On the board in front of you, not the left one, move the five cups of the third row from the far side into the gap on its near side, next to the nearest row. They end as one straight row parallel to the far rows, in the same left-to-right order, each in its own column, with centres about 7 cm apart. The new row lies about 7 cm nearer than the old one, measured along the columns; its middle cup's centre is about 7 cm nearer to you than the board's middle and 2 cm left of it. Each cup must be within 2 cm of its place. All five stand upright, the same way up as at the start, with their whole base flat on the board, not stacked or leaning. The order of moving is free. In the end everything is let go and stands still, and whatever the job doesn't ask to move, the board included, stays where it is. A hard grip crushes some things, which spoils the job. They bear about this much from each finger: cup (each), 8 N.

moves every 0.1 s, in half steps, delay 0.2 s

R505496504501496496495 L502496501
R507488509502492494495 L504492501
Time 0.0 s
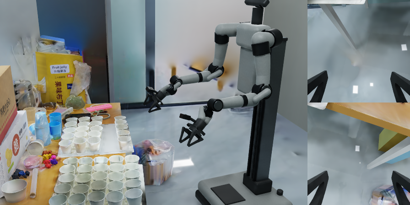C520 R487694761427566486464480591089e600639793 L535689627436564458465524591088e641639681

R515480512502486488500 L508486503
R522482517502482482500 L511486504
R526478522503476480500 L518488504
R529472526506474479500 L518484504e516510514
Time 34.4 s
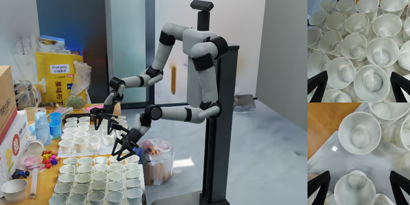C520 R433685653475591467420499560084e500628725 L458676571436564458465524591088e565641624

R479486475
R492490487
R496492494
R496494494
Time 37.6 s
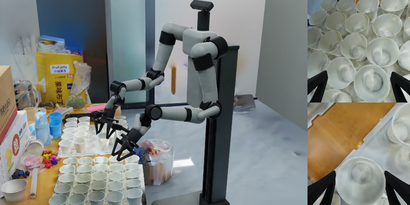C520 R436686640473590465421500561067e502628714 L458676571436564458465524591088e565641624

R513508505
R507506505
R507504505
R507504505
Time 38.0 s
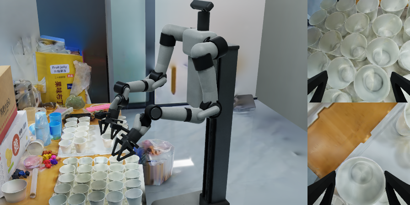C520 R440686640474590465421501561067e505631716 L458676571436564458465524591088e565641624

R508504503
R506504502
R504502499
hold
hold
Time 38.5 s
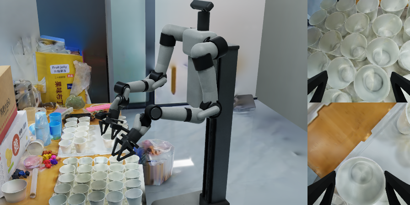C520 R441687640474590465421500561067e505631716 L458676571436564458465524591088e565641624

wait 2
R500510500
R499520497
R497520497
R498518499
R497508497499500502518
R497504497499500502518
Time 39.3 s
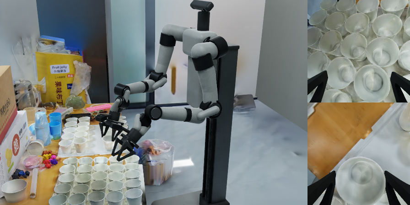C520 R441690641474591466421500561067e505631716 L458676571436564458465524591088e565641624

R499502497500500500511
R498500495
R498500495
R497500497
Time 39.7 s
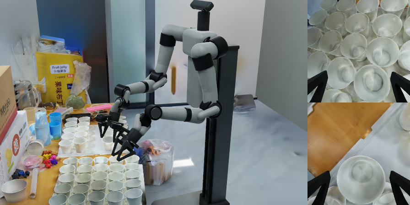C520 R441691641474591466421500561084e505631716 L458676571436564458465524591088e565641624

hold
R500484500
R499466502
R505440510
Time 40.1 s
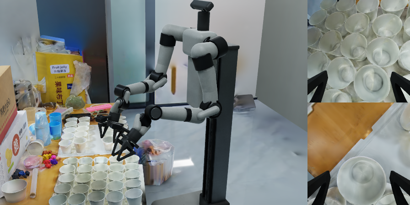C520 R441691641474591467421500561084e505631715 L458676571436564458465524591088e565641624

R506426517
R510422536
R518426551
R520438561
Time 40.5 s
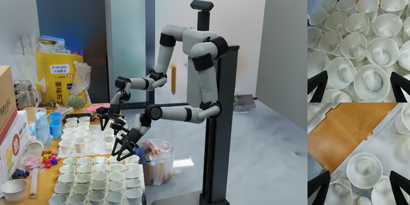C520 R443678641475590465420501560084e505632718 L458676571436564458465524591088e565641624

R528454563
R523472559
R511478553
R507486528 Le499486502
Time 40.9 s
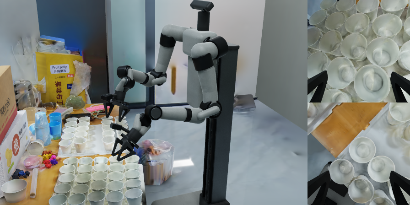C520 R448665650475590464420501560084e505632726 L458677571436564458465524591088e565641624

R503492514 L499496502
R499496508
R499500508
R499500508
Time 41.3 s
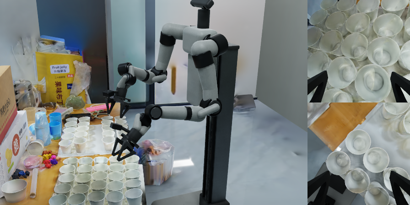C520 R449663655474590465421501561084e506629730 L458676571436565458465524591088e565639624

R499500508
R500500506
hold
hold
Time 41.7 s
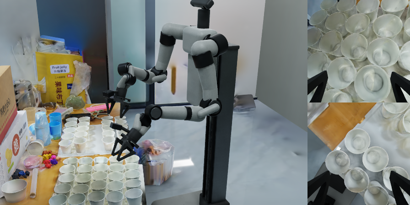C520 R449664655474590466421500561084e506629730 L458676571436564458465524591088e565639624

hold
hold
hold
hold
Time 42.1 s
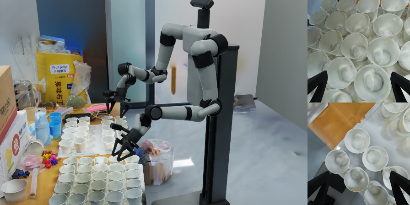C520 R449664655474590466421500561084e506629730 L458677571436564458465524591088e565639624

hold
hold
hold
hold
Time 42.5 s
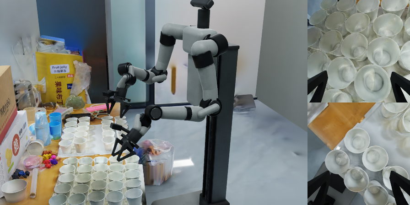C520 R449664655474590466421500561084e506629730 L458677571436564458465524591088e565639624

hold
hold
hold
hold
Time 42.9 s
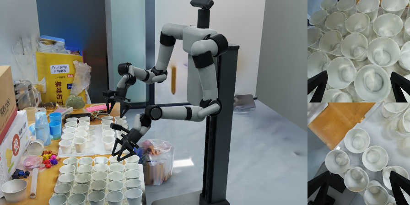C520 R449664655474590466421500561084e506629730 L458677571436564458465524591088e565639624

done
